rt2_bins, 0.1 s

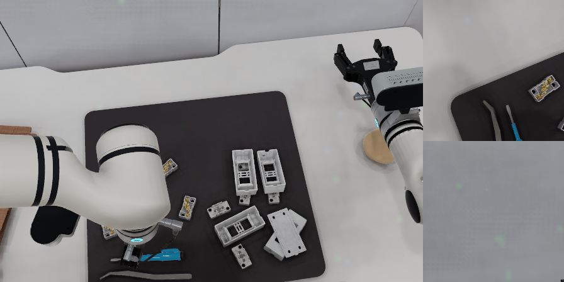R 587 -300 108, 97 -1 -23, 0 -100 4, 62. L 293 120 72, 5 11 -99, 93 -36 1, 21. Camera 92 34 789, 45 -6 -89, -13 -99 0

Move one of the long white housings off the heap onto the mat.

0 128 128 128 128 128 128 0 129 132 131 129 127 114 165
